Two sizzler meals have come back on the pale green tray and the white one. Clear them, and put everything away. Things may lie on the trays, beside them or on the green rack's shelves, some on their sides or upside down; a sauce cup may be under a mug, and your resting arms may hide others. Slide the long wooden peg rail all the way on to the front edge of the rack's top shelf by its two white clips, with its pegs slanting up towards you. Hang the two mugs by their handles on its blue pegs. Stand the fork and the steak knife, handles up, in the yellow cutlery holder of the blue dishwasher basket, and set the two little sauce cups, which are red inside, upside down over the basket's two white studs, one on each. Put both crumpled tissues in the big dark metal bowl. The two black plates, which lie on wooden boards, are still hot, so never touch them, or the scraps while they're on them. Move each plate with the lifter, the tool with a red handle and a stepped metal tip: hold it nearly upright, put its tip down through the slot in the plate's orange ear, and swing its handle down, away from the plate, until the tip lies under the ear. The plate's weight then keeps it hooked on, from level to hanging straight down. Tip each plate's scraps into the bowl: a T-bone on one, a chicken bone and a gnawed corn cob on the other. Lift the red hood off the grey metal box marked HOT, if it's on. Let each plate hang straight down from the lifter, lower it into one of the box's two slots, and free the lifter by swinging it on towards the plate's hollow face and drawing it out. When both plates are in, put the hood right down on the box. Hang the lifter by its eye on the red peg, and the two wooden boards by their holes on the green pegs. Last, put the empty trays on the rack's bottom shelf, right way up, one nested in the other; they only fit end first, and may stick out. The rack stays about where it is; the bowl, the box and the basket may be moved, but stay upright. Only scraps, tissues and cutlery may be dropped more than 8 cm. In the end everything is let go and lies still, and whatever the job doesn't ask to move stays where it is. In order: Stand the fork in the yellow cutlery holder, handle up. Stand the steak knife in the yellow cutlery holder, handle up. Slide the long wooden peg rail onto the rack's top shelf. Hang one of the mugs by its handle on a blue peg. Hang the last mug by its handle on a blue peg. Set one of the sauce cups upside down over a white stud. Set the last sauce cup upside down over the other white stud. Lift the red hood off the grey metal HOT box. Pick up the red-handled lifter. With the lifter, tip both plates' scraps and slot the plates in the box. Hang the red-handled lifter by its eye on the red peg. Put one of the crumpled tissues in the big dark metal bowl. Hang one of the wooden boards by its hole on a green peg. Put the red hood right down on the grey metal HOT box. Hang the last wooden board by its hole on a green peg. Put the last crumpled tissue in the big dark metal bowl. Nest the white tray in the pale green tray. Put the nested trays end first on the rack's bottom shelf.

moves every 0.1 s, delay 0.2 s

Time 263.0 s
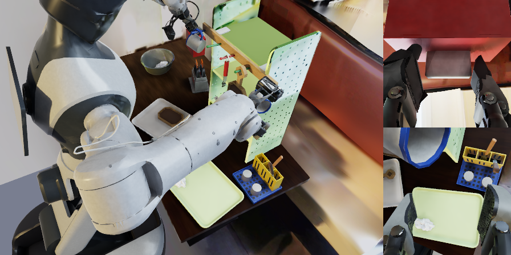C550 R550665396537573557568521430065e472601306 L510692566547586521468494594046e430591512

R505530485504501498500 L508512471496508502490
R502520491 L506508480498505501490
R502516493502501499500 L503504490
R503515493502501497500 L501501496
R501517492501502499500 L501500497
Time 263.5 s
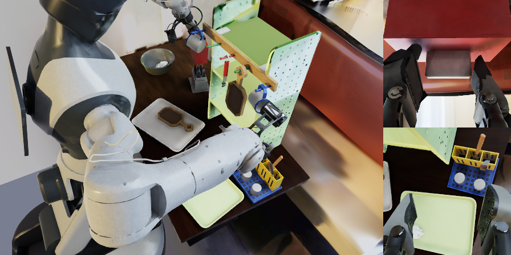C550 R554678389540568561568522430065e472606303 L513694554547587511480499598046e432590509

R500513495501501499500 L501501497
R500511496 L501501497
R500509497501500500500 L501501497
R501507497501501499500 L501501498
R502507496 L501500498
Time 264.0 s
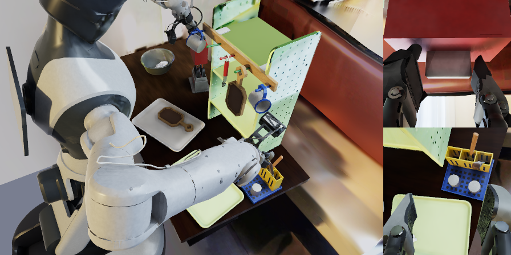C550 R555684386543565562568522430065e473607303 L513694554547587511480499598046e432590509

R501508497
R501507497501500500500
R501506497
R501504498
hold
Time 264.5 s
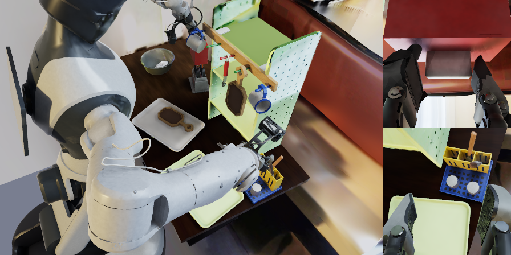C550 R556687385545564563567522430065e473608302 L513694554547587511480499598046e432590509

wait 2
L502507500
L503513500
L501524500
L500528501
L499528500
